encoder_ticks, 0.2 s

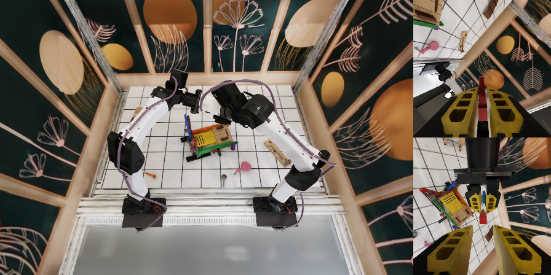R joints 53 92 115 -70 21 -38, 292 -43 367, 68 26 -69, 74 -27 62, 30. L joints -26 105 102 -40 56 -98, 344 -25 315, -2 -92 -38, 71 -28 65, 9. Camera -182 3 951, 51 1 -86, -1 -100 -1
2646,3094,3358,1249,2292,1621,30,1747,3240,3212,1590,2687,933,9

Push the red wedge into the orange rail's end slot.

2646,3094,3358,1249,2292,1621,30,1747,3247,3219,1580,2686,938,0
